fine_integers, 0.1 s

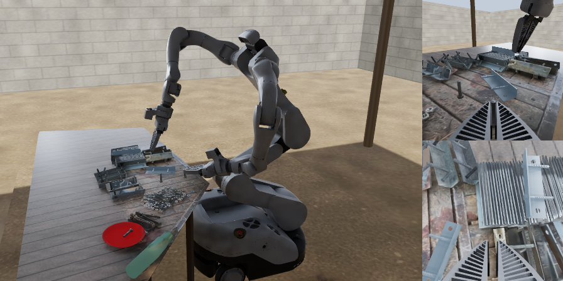R 492 -161 98, 34 -1 -94, -4 -100 0, 12. L 372 81 48, 67 -69 -29, -71 -70 2, 6. Base. Camera 841 1793 854, -31 -89 -34, -94 33 0
49210,-16059,9759,30907,-621,5448,1214,37217,8054,4772,20339,-8316,15002,559,0,0,0

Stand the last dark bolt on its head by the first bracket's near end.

49212,-16057,9761,30910,-609,5470,1328,37320,7898,4672,20162,-8370,15164,0,-3,0,3
